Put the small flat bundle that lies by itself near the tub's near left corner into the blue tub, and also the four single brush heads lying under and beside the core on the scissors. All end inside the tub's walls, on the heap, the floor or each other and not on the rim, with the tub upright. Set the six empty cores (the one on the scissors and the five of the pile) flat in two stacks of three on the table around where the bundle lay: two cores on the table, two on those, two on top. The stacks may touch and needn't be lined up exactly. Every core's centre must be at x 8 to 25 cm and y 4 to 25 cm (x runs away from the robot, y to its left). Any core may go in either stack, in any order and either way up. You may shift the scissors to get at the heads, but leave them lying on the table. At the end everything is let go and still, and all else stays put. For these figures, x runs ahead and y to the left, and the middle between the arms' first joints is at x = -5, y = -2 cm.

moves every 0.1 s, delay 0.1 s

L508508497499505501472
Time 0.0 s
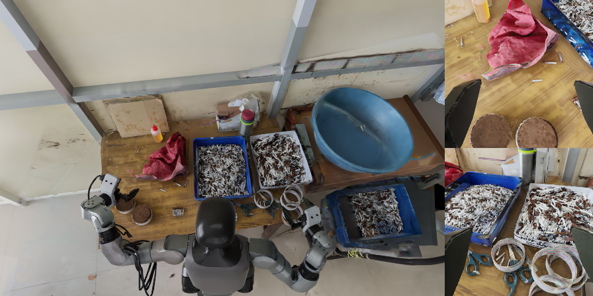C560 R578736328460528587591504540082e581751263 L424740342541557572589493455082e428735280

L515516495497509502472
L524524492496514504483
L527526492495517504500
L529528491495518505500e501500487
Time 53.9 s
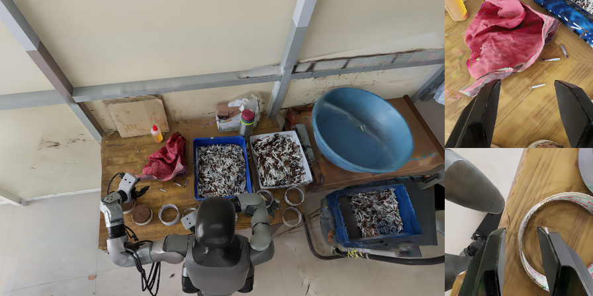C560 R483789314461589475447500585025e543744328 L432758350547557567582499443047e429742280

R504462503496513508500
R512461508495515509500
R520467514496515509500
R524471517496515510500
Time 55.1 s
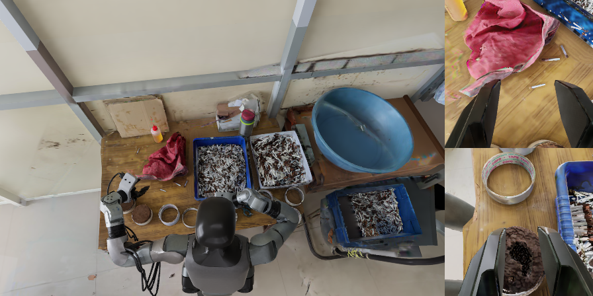C560 R507770331429570495495502600025e576746314 L432758350547557567582499443047e429742280

R536494518503514507500
R537494516503514505500
R539494512503513502500
R539494509503513501500
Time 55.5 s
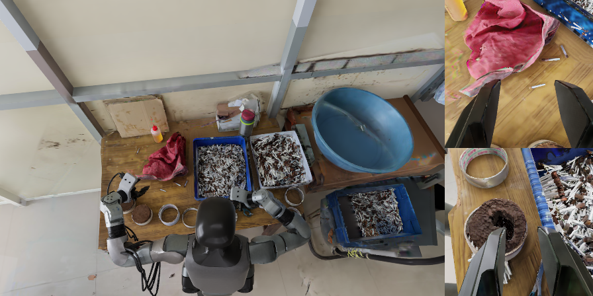C560 R520770336425565508512502599025e585744301 L432758350547557567582499443047e429742280

R539495504502513500500
R539496501502512499500
R540495498502511497500
R540495496501511495500
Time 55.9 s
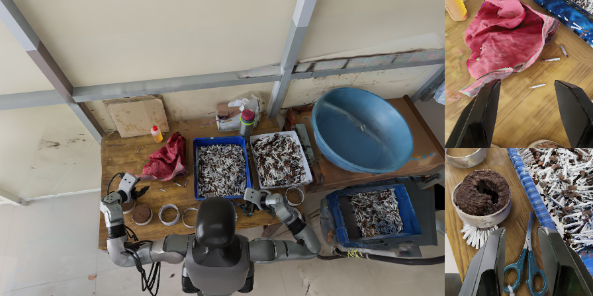C560 R534771337428566520528501596025e589741289 L432758350547557567582499443047e429742280

R540495494501511494500
R539496492501510493500
R539497491501509492500
R539497491501509491500
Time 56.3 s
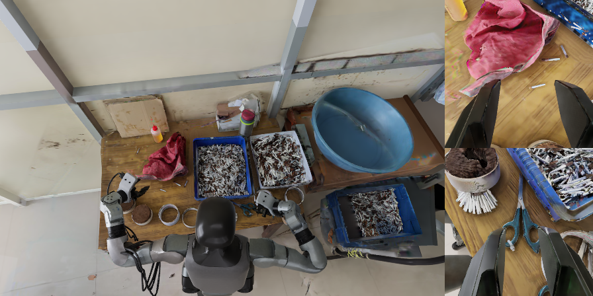C560 R548771333436572528540501591025e591737277 L432758350547557567582499443047e429742280

R540499490500510492500
R540501489499510491500
R541504488498510491500
R541507488497510491500
